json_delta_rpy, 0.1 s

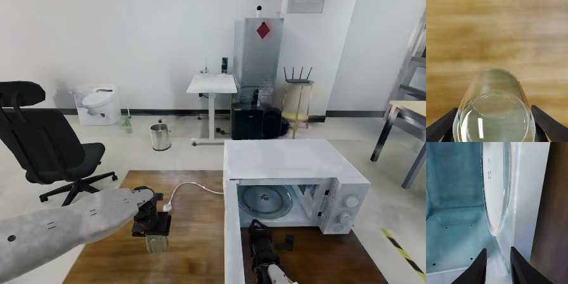R 661 -94 73, 98 -1 -21, -21 -1 -98, 24. L 638 256 66, 26 -1 -97, -2 -100 0, 69. Base. Camera 148 60 692, 88 -1 -48, -1 -100 0

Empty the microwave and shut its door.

{"right": {"position": {"x": 0.4, "y": 0.1, "z": 0.2}}, "left": {"position": {"x": 0.4, "y": -0.2, "z": 0.0}, "grip": 0.60}}
